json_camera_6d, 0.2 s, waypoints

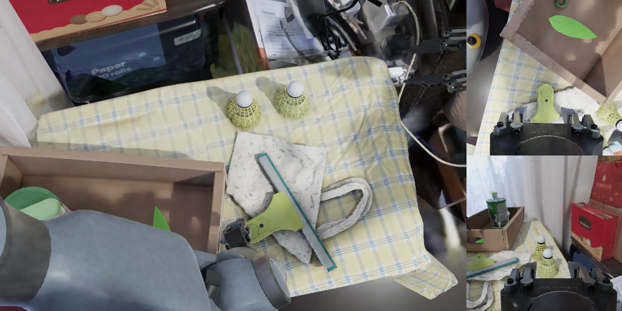R 279 -141 1024, -93 8 35, 5 -94 32, 49. L 31 135 985, 11 -7 99, -47 -88 -1, 55. Camera 1098, 0 -29 -96
{"right": {"position": [0.279, -0.141, 1.024], "rotation": [-0.356, -0.319, -0.879, 0.046, -0.945, 0.324], "gripper": 0.049}, "left": {"position": [0.031, 0.135, 0.985], "rotation": [-0.877, 0.461, 0.136, -0.466, -0.885, -0.011], "gripper": 0.055}}

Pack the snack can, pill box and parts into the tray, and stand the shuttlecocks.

{"right": {"position": [0.279, -0.141, 1.024], "rotation": [-0.356, -0.318, -0.879, 0.046, -0.945, 0.324], "gripper": 0.050}, "left": {"position": [0.033, 0.133, 0.996], "rotation": [-0.878, 0.459, 0.138, -0.465, -0.885, -0.013], "gripper": 0.056}}
